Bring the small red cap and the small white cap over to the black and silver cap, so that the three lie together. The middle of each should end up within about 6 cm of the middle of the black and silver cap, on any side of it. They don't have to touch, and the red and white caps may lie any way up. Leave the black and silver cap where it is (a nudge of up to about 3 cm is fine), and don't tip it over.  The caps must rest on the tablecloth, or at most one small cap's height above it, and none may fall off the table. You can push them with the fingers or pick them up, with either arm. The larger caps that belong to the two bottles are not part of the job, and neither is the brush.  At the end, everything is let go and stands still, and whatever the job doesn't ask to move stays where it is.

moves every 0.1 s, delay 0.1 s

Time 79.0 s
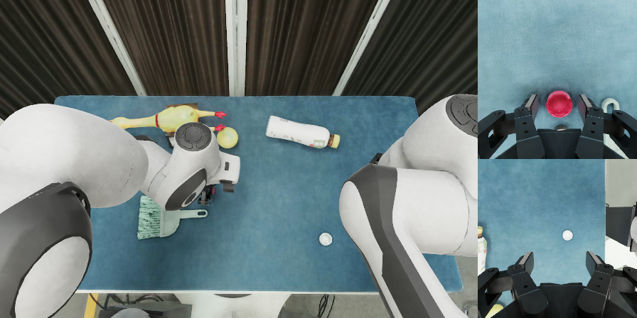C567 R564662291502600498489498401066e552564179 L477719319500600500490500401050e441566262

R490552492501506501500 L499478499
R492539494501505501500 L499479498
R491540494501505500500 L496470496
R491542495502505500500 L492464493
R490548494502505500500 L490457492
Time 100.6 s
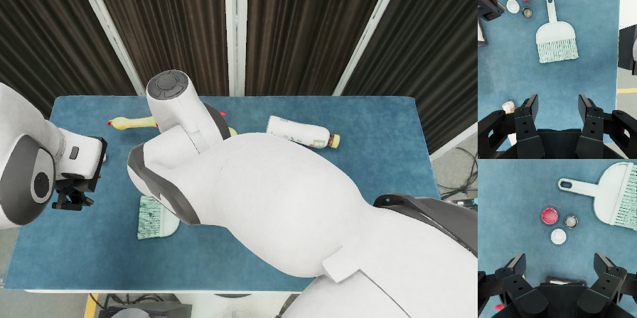C567 R469693330500600499403500476085e526569246 L421661302500600500490500400050e436565187

hold
hold
hold
hold
hold
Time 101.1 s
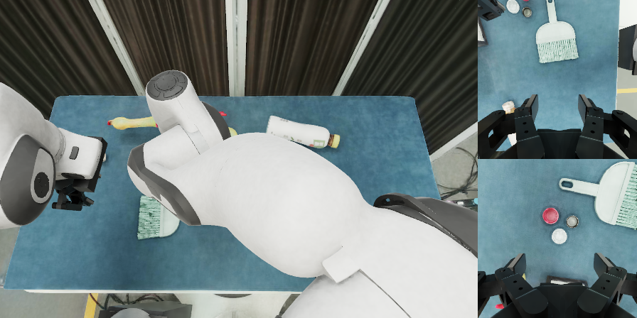C567 R470692330501600500403500476085e526569246 L421661302500600500490500400050e436565187

hold
hold
hold
hold
hold
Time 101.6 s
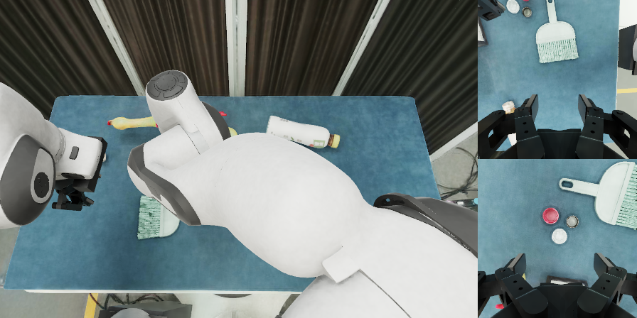C567 R470692330501600500403500476085e526569246 L421661302500600500490500400050e436565187

done
